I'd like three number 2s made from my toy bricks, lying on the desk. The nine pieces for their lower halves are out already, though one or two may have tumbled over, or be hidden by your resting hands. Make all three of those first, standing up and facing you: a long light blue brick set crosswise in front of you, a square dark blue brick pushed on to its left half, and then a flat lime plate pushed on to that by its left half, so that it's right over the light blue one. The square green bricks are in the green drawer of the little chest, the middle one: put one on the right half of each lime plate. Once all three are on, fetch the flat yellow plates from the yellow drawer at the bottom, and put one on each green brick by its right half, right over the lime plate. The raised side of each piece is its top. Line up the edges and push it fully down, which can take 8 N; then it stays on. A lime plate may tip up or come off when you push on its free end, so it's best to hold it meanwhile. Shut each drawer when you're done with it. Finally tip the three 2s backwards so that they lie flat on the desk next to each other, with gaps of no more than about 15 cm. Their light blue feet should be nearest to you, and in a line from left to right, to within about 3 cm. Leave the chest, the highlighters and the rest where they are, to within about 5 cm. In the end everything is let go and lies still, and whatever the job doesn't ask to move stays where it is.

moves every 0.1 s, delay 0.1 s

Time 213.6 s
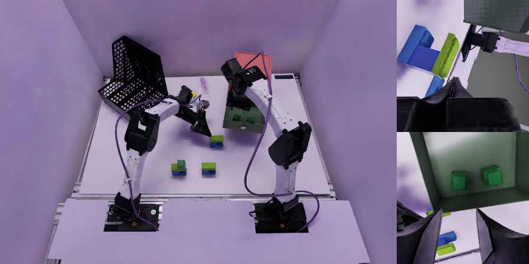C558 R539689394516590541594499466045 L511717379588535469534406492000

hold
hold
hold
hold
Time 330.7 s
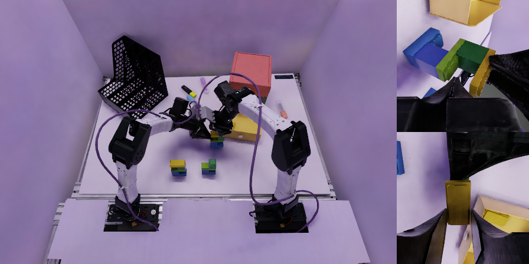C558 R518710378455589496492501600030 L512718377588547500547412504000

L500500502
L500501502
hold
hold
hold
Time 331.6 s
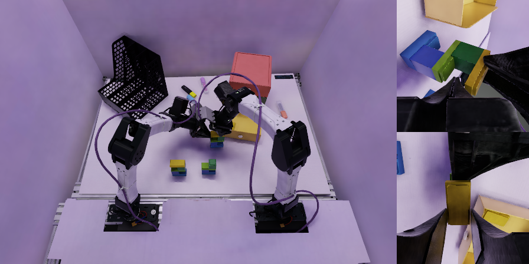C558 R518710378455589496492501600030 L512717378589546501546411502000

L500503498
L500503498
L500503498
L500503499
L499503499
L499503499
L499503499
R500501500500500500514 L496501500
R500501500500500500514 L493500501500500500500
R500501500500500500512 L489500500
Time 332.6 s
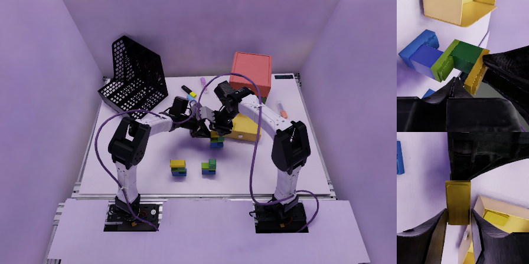C558 R518711377456589495492502600036 L512717378589546501546411502000

R499497502 L485500500
R498491503 L480501499
R498486503 L478500498
R498481503 L469494494
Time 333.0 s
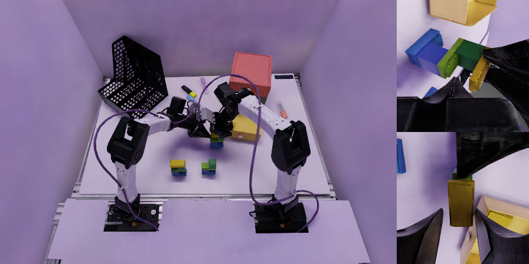C558 R519712376456590494492503600043 L509718379589545501545411504000

R497474504 L462488491
R499465508503504502500 L457475479
R502460509502509502500 L457464469
R513468516501516501500 L463461461502502500500
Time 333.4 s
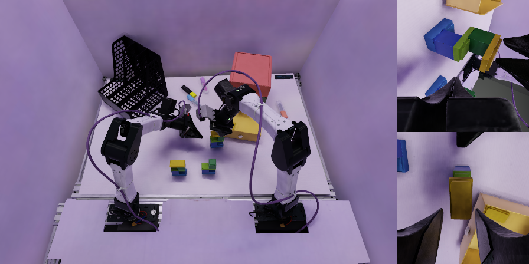C558 R518706377456589495492502600043 L498716377589546502546411506000

R522478522500523501500 L468462459502503500500
R532487528499529501500 L473472464
R534490532500531501500 L475480468498503501500
R532490534502532502463 L482490476497502501500
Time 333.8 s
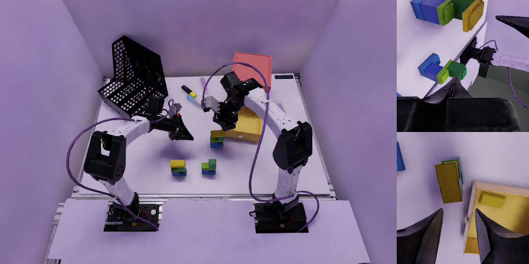C558 R525702382456590502510503599043 L490705369589545504545411502000

R529491535504531503463 L489496482497502501500
R527496535504531503473 L494499487498502501500
R526501532504530503500 L496499490
R519500526504524503500 L497498492
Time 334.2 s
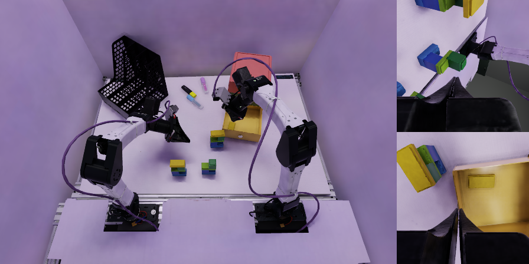C558 R534703390458590513536504593002 L487703365589546502546411503000

R513502522505521503500 L497497493
R509500520506518503500 L497497494
R508502518506517502500 L498497495
R508498518507516502500 L498498498
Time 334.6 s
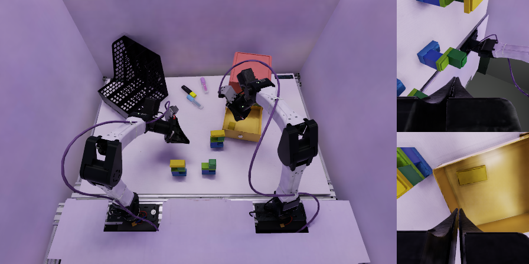C558 R538708393461590518551505586002 L486703364589546501546411503000

R507493518507513503500 L499500499
R505491516507511503500
R503491515507510503500
R502494513507509502500
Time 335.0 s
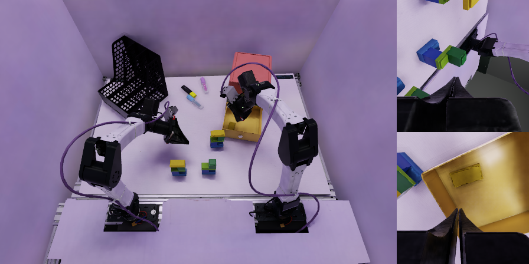C558 R539711395463590522559504581002 L486703363589546501546411503000

R501495512506508502500
R501492512507507502500
R500489512507506503500
R500488511507505502500
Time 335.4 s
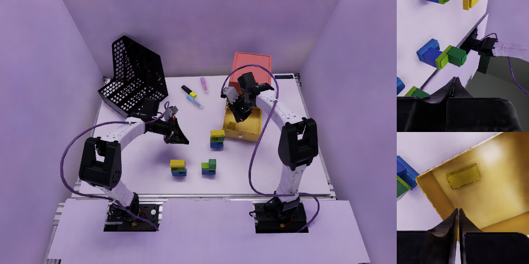C558 R540713396464590524562504578002 L486703363589546501546411503000

R500486510506505502500
R500485509506504502500
R500485509506504502500
R500486508506503502500
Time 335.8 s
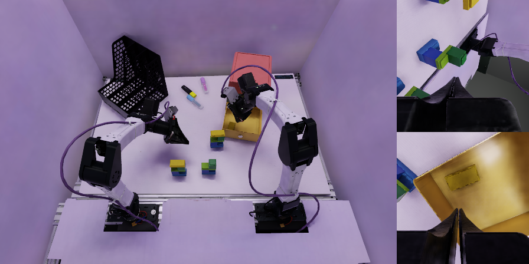C558 R540714396464590525563504577002 L486703363589546501546411503000

R500487507505502502500
R501489504504502502500
R501493502
R501498501
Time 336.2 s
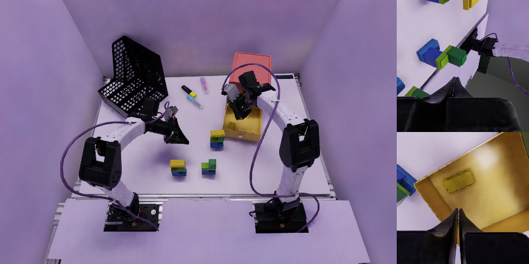C558 R539710398463588530565501576002 L486703363589546501546411503000

R501502500
R501503499
R500503499
R500503499
R500503499
R500503499
R500503499
R500503499
R500503499
R500503499
R500503499
R500503499
R500503499
R500503499
R500503499
R497509500
R494515500499499499500
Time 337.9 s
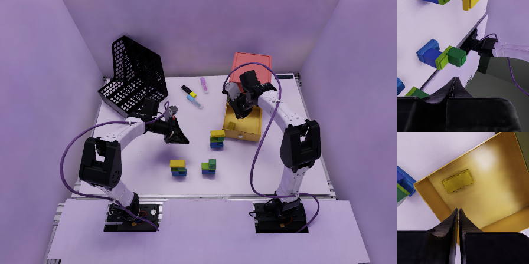C558 R540710398463588531566501575002 L486703363589546501546411503000

R492520502
R490522504
R491522506
R490520507
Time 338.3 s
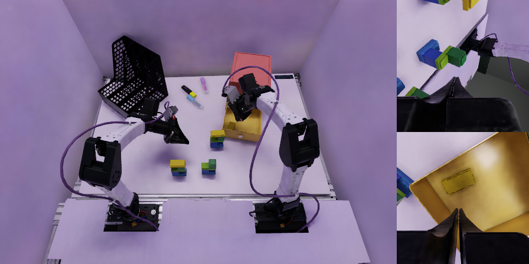C558 R540715398464589529566502575002 L486703363589546501546411503000

R490519508
R490520508
R491521508
R491521507
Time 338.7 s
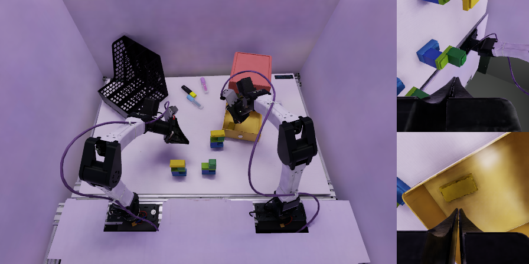C558 R539721399464589529565502576002 L486703363589546501546411503000

R491519508
R491518507
R492517507
R492517507
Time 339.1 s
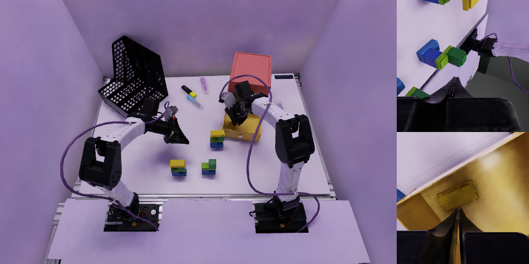C558 R538726400464589529565502576002 L486703363589546501546411503000

R493512506
R493508505
R496510499499500499500
R499515493496500498500
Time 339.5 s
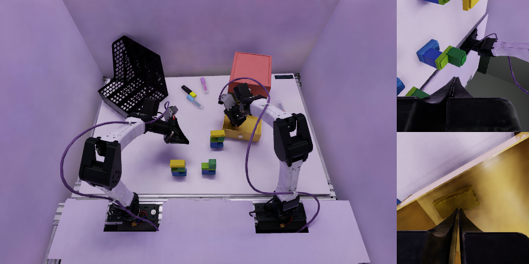C558 R537730401464588529565502576002 L486703363589546501546411503000

R502521487493500496500
R504524483491500495500
R504522484492500495500
R503521485492501495500
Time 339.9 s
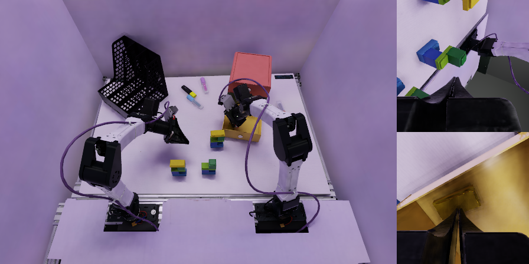C558 R537731400464589529565502576002 L486703363589546501546411503000

R511522487493502493500
R519522490493503491500
R522522490493503491500
R522522490493502491500
R525522491493502491500
R528521492494502491500
R525520493494501492505
R519514495496499494505
R515509497497498495500
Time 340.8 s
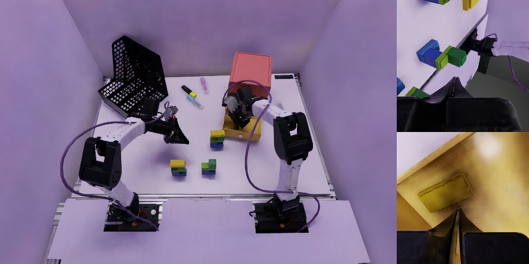C558 R543734400469591527568502573001 L486703363589546501546411503000

R517509498497499496500
R517509498497499495500
R515509497497500495500
R501498502501498499500
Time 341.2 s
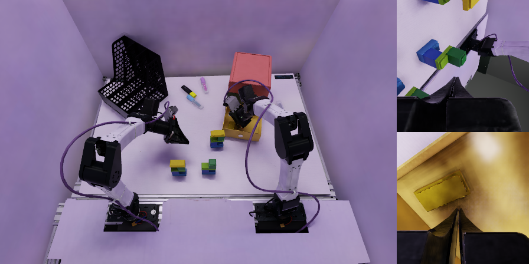C558 R544734400468591527567502574001 L486703363589546501546411503000

R489488507504497504500
R488482508505496505500
R487476509505496505500
R487477509505497505500
R488477510506497504500
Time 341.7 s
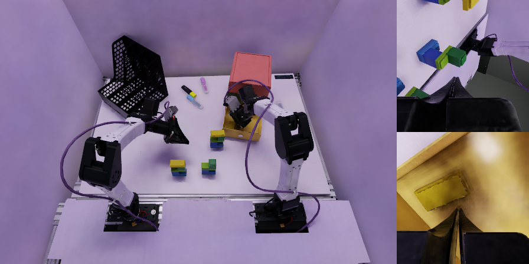C558 R544734400467590527567502574001 L486703363589546501546411503000

R490479509505497503500
R491480508505497503500
R491480508505497503500
R491481507505497503500
R492482507505498502500
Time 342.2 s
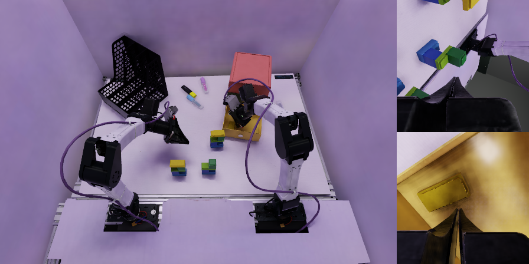C558 R543733401465590527567503575001 L486703363589546501546411503000

R495486504504498502500
R498489503503499501500
R499494501
hold
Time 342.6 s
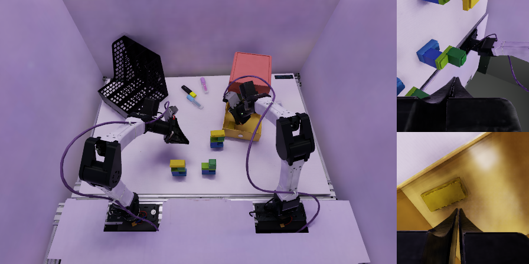C558 R542728403463588531566501575001 L486703363589546501546411503000

R500502499
R500503499
R500503499
R500503499
R500502499
R500503499
R500502499
R501502499
R501502499
R501502499
R501502499
R501502499
R501502499
R501502499
R501502499
R501502499
R501502499
R501502499
R501502499
R503493498
R504483497
R506472495
R506460496
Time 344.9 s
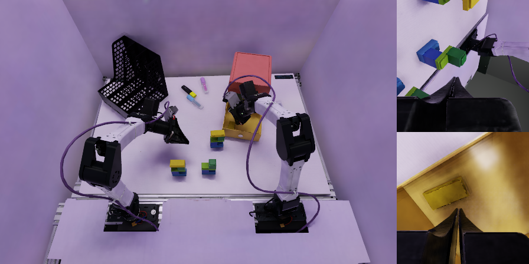C558 R542728402464589529565502576001 L486703363589546501546411503000

R505447499503499501500
R506442499504499501500
R507447497504500502500
R508454494503500503500
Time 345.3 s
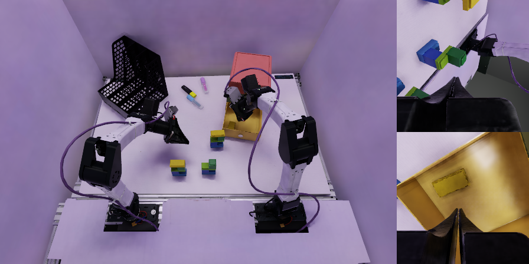C558 R543716401463588530565501576001 L486703363589546501546411503000

R502470494503500504500
R495481496504499505500
R489489499505499506500
R487494499505499506500
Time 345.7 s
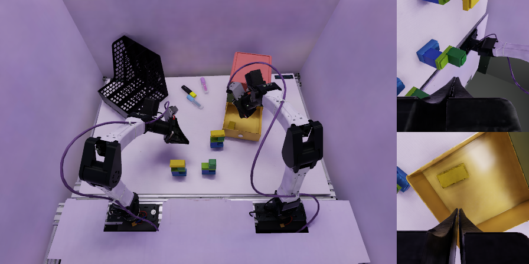C558 R544709399462587532565500576001 L486703363589546501546411503000

R489497501504500506500
R490498503504500505500
R490499505504500505500
R491500505504500505500
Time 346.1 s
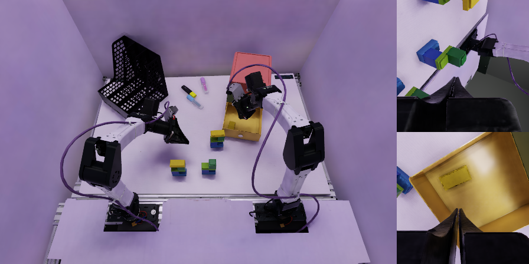C558 R543710399460585534565500576001 L486703363589546501546411503000

R491500504503500505500
R493497504503500505500
R493495504503500504500
R494494503503500504500
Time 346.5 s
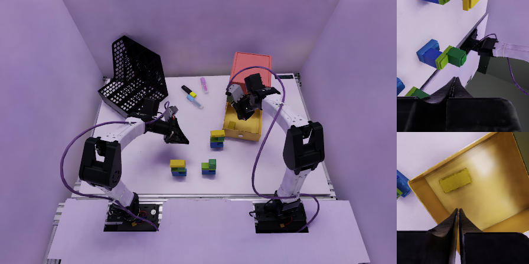C558 R542712399459585534565500576001 L486703363589546501546411503000

R494494502502501504500
R495495502502501503500
R495494502502500503500
R495494502502500503500
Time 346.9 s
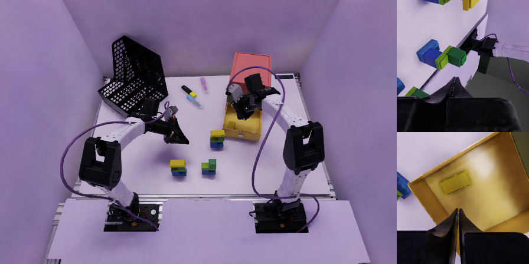C558 R542712400459584535565500576001 L486703363589546501546411503000

R496496501
R498498500
hold
hold
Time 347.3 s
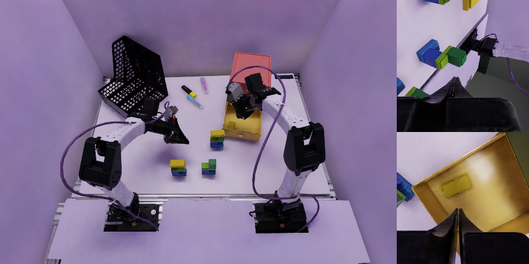C558 R540710400456582537565501576001 L486703363589546501546411503000

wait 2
R497506500498500498500
R494512500497500496500
R493518501496500495500
R495524503495501493500
R499529506494502492500
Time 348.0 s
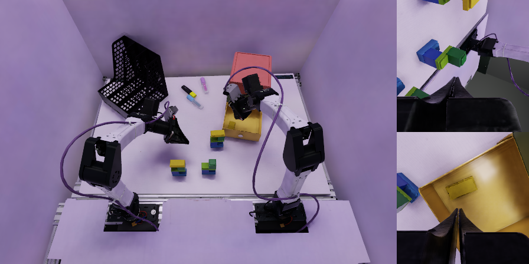C558 R538711399456583535564501577001 L486703363589546501546411503000

R502532508493503491500
R502529509495502493500
R501525511498502495500
R501524511499502496500
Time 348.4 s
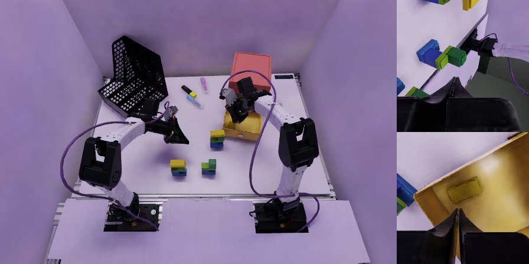C558 R537719398460587530564503577001 L486703363589546501546411503000

R500525511500502497500
R501529509499502496500
R501533506498502496500
R502534505498502496500
